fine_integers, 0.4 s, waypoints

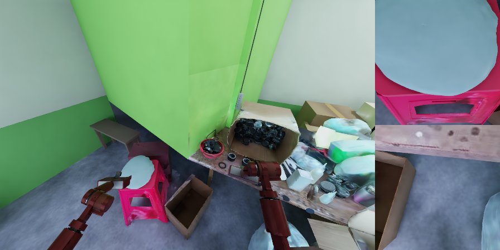R 546 -315 89, 44 -19 -88, -40 -92 0, 74. L 585 409 31, 74 1 -68, 1 -100 -1, 74. Base. Head 0 34. Camera 123 -1 748, 83 -1 -55, -1 -100 0
54640,-31451,8907,28903,-6055,7407,7400,58475,40916,3074,-28665,-50,-12602,7400,0,0,0,-2,5916

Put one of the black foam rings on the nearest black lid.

54678,-31517,8865,28887,-6010,7440,7400,58451,40950,3058,-28665,-65,-12612,7400,1939,-719,359,0,5915
